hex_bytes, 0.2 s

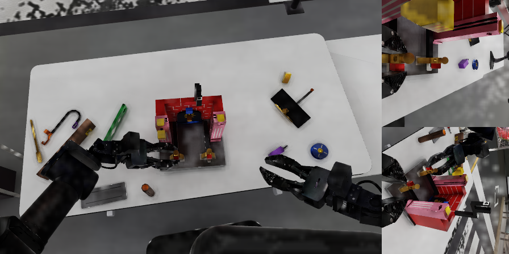R 204 711 160, -74 47 49, 55 -1 84, 21. L -53 852 225, 86 50 7, 8 0 -100, 26. Camera 925, 0 93 36, 100 0 0

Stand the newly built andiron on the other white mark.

800800800800800800CA77D97FD805800800800FFF
